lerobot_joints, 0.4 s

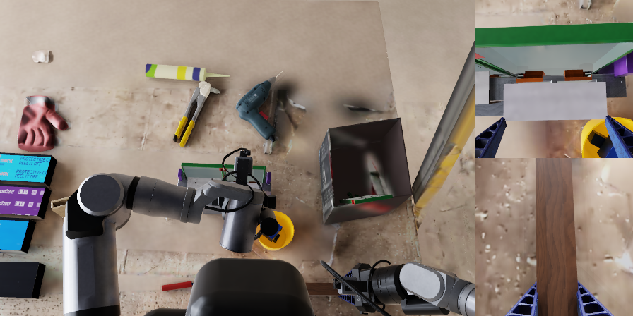R joints -33 -100 77 -119 59 -26 -6, 180 -283 29, 1 54 -84, 100 0 1, 32. L joints -98 35 -79 -110 62 86 -10, 397 -14 184, 51 -1 -86, -3 -100 -1, 92. Camera 55 -18 1173, 41 2 -91, 2 -100 -1
{"right_j1.pos": -33.0, "right_j2.pos": -99.9, "right_j3.pos": 76.6, "right_j4.pos": -118.8, "right_j5.pos": 59.4, "right_j6.pos": -26.2, "right_j7.pos": -5.5, "right_grip.pos": 31, "left_j1.pos": -97.8, "left_j2.pos": 35.1, "left_j3.pos": -78.6, "left_j4.pos": -110.4, "left_j5.pos": 61.6, "left_j6.pos": 86.5, "left_j7.pos": -10.2, "left_grip.pos": 89}

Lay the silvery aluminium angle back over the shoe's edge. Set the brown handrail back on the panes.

{"right_j1.pos": -33.0, "right_j2.pos": -99.9, "right_j3.pos": 76.6, "right_j4.pos": -118.8, "right_j5.pos": 59.4, "right_j6.pos": -26.2, "right_j7.pos": -5.5, "right_grip.pos": 0, "left_j1.pos": -97.1, "left_j2.pos": 34.6, "left_j3.pos": -79.3, "left_j4.pos": -107.5, "left_j5.pos": 60.8, "left_j6.pos": 85.1, "left_j7.pos": -8.8, "left_grip.pos": 49}
